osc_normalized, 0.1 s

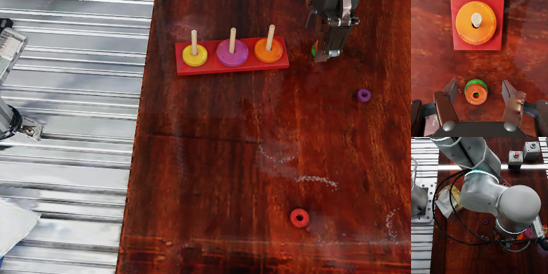R 448 -197 26, 1 -1 -100, 17 -98 1, 61. Camera 595 264 557, 3 -45 -89, -100 -8 1

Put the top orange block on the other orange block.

[0.014, 0.000, 0.001, 0.000, -0.002, 0.004, -0.27]
